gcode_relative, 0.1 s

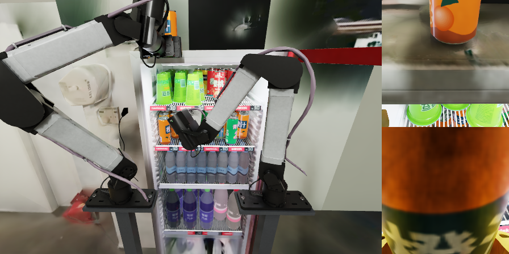R 262 11 129, 97 -4 -24, -6 -100 -5, 55. L 246 114 442, 99 -4 -16, -4 -100 4, 80. Camera -413 -2 428, 92 3 -38, 3 -100 -1

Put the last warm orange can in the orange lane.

T1 G91 G1 X5.3 Y6.6 Z-6.3 A0.2 B-0.2 C0.6 S14.1
T2 G91 G1 X4.6 Y0.1 Z13.3 A0.0 B0.0 C0.2 S80.0
